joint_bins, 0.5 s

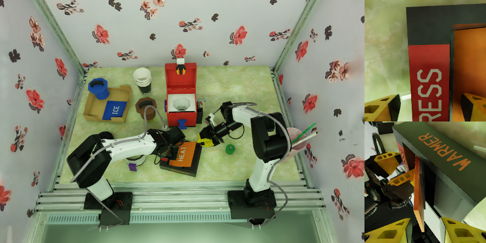R joints 13 106 60 -55 -60 8, 234 -97 97, -30 82 -49, -17 -55 -82, 25. L joints -55 95 56 -39 -10 -39, 208 60 47, 25 -5 -97, -26 -97 -1, 58. Camera -158 -15 985, 49 0 -87, -1 -100 -1

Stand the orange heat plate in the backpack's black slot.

138 126 119 154 128 147 66 128 128 128 128 128 128 158
